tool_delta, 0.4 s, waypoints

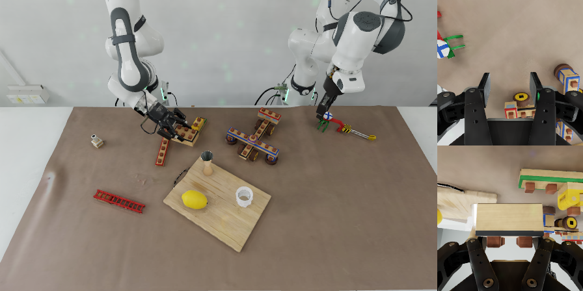R -128 808 647, 78 53 -34, 37 6 93, 64. L 385 677 647, 0 100 0, -63 0 -78, 49. Camera 897, 0 81 59, 100 -1 0

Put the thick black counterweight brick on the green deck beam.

R523509516498500507460 L500500501500500500501
